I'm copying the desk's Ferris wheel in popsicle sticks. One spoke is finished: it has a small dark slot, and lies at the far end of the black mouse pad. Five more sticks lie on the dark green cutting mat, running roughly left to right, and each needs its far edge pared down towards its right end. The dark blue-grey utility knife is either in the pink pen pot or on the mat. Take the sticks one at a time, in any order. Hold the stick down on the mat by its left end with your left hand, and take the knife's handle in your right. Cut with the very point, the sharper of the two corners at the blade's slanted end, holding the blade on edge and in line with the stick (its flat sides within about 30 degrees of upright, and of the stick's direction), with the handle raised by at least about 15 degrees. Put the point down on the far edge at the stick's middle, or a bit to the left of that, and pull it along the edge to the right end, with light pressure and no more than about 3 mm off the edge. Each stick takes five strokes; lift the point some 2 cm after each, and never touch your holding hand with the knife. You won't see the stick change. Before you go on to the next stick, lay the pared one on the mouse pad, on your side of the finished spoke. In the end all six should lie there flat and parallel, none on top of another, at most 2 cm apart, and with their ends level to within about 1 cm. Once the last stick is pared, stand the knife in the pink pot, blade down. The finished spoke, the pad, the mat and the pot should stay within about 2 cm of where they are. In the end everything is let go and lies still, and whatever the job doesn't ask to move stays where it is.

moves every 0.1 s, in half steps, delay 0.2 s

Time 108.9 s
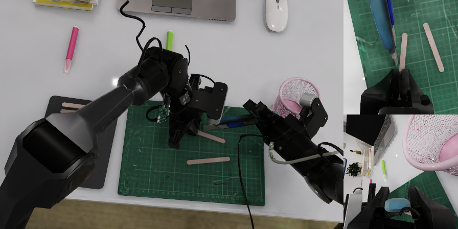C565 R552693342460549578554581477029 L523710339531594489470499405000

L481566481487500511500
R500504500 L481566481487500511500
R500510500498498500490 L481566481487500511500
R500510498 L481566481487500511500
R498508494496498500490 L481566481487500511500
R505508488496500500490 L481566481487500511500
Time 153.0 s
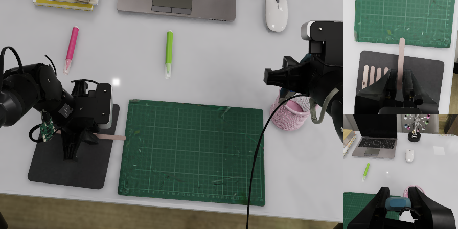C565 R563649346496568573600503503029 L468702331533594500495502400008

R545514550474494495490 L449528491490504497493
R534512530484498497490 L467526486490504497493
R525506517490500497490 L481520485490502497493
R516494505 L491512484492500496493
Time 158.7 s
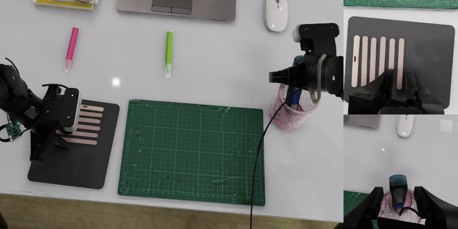C565 R574684358496585552600500507049 L455710332534594496490499400018

hold
L500494500
L500488500
R500486494 L496468496
R501476488 L492450490
R502458470 L472438469498500500512
R506448456 L453436450498500500512
R515448431 L443446439498500502515
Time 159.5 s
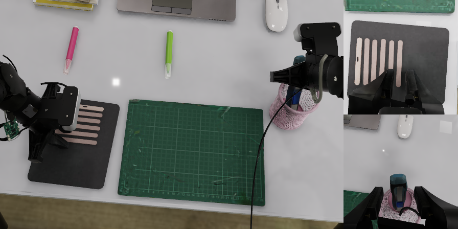C565 R574681357496585553600500507049 L455705331535594496490500401020

R522452415 L445458437496502502509
R523466409 L459472450496502500507
R524476413 L470482463
R517490435 L483492477
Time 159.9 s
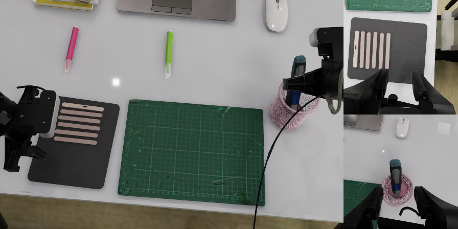C565 R577671347497584554600500506049 L447696323535594497491500400037

R512498453494498500500 L489498487
R505506476494498502500 L493502490
R501512488494500502500 L495502490
R498516496492500502500 L495502490
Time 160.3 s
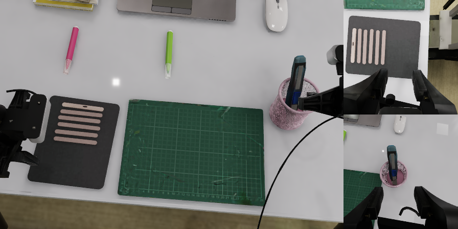C565 R580666336497583555600499507049 L445694321535594498491501400039

R498516498492500502500 L495502490
R498516498492500502500 L496502492
R498514498494500502500 L498502496
R498514500
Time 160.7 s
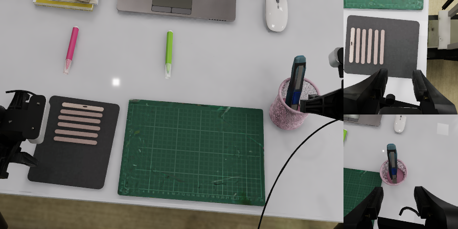C565 R580666335496584555600500507049 L444694320535594496491500400039

R498512502
R500510500
R500506500
hold
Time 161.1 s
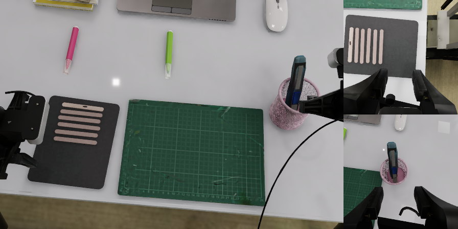C565 R580667335496584553600500507049 L444694320535594496490499400039

hold
hold
hold
hold
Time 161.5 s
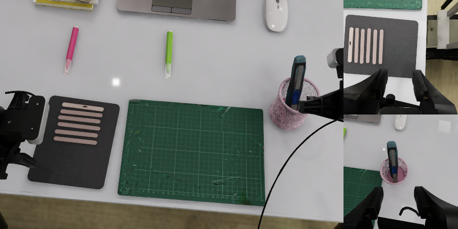C565 R580667335496585553600501507049 L444694320535594496490499400039

hold
hold
hold
hold
